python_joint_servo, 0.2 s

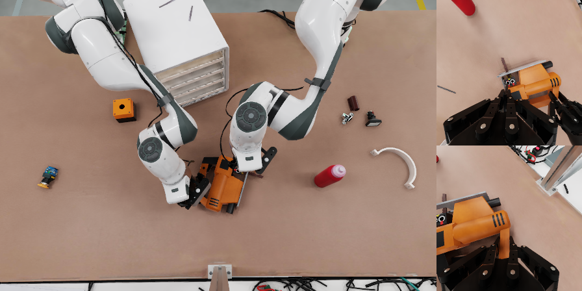R joints 28 64 4 -60 8 145 -30, 726 -60 45, 22 31 -92, 81 -58 0, 25. L joints -38 46 1 -71 -1 117 -89, 606 87 135, -1 0 -100, 80 -60 -1, 10. Camera 868 15 1010, -34 -1 -94, 1 100 -1
right.servo_j([0.492, 1.126, 0.072, -1.039, 0.139, 2.523, -0.532])
right.gripper.move(0.025)
left.servo_j([-0.660, 0.809, 0.022, -1.240, -0.015, 2.037, -1.545])
left.gripper.move(0.010)

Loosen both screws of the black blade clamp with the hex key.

right.gripper.move(0.000)
left.servo_j([-0.662, 0.824, 0.022, -1.223, -0.014, 2.036, -1.546])
left.gripper.move(0.000)
